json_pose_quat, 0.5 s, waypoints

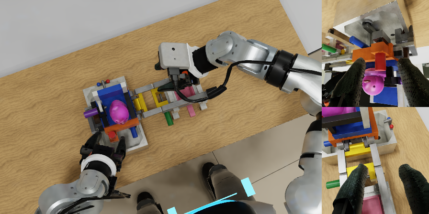R 345 -30 147, 19 73 -65, 96 -27 -2, 40. L 263 116 146, 59 -38 -71, 55 83 1, 39. Camera 85 78 951, 24 -10 -97, -38 -92 0
{"right": {"position": [0.345, -0.030, 0.147], "rotation": [0.260, -0.727, -0.547, -0.325], "gripper": 0.040}, "left": {"position": [0.263, 0.116, 0.146], "rotation": [0.363, 0.269, 0.885, -0.107], "gripper": 0.039}}

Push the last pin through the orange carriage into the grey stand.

{"right": {"rotation": [0.260, -0.727, -0.546, -0.325]}, "left": {"position": [0.246, 0.124, 0.169], "rotation": [0.354, 0.249, 0.883, -0.180], "gripper": 0.040}}
